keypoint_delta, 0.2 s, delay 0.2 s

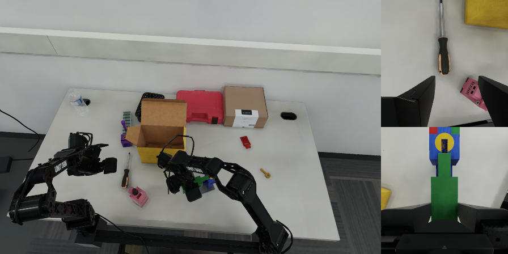R 28 991 356, 25 97 7, 34 -1 -94, 38. L -343 944 395, 30 92 25, 95 -30 -2, 44. Camera 1136, 2 84 55, 100 -2 0

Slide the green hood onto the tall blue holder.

R507501502513499465487501537 L521541528472514495478500492
